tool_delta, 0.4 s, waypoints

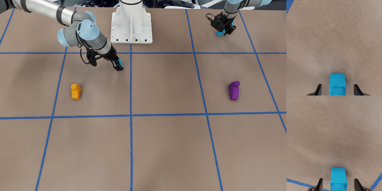R -102 754 519, 32 94 12, -36 0 93, 69. L 554 757 806, 26 94 22, -65 0 76, 70. Camera 781, 4 92 40, 100 -5 0

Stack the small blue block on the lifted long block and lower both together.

R501500503500500500449 L502500502500500500449
